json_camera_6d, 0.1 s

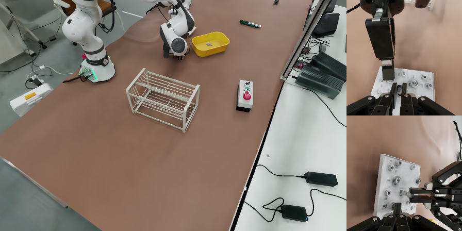R 49 -429 1314, 6 -25 97, 4 -97 -25, 0. L 32 -466 1330, -11 98 18, -99 -13 9, 11. Camera 869, -1 -59 -81
{"right": {"position": [0.049, -0.429, 1.314], "rotation": [-0.997, -0.054, 0.050, 0.040, -0.968, -0.250], "gripper": 0.000}, "left": {"position": [0.032, -0.466, 1.330], "rotation": [-0.113, 0.169, -0.979, -0.987, -0.131, 0.092], "gripper": 0.011}}

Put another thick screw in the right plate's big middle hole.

{"right": {"position": [0.045, -0.423, 1.319], "rotation": [-0.998, -0.053, 0.045, 0.041, -0.970, -0.241], "gripper": 0.000}, "left": {"position": [0.032, -0.466, 1.334], "rotation": [-0.113, 0.168, -0.979, -0.987, -0.130, 0.092], "gripper": 0.000}}
